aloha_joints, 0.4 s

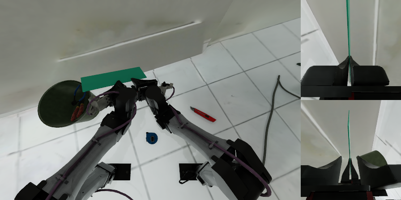R joints 39 100 57 27 11 108, 411 100 204, 86 44 -27, -35 10 -93, 44. L joints -25 81 46 9 -57 -96, 407 178 213, 80 55 -24, 34 -9 93, 2. Camera 135 18 696, 36 1 -93, 0 -100 -1
[-0.431, 1.411, 0.804, 0.152, -0.989, -1.682, 0.02, 0.675, 1.747, 1.002, 0.463, 0.198, 1.879, 0.50]

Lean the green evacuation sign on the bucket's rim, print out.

[-0.307, 1.339, 0.858, -0.032, -0.837, -1.697, 0.00, 0.647, 1.605, 0.961, 0.300, 0.221, 1.765, 0.52]
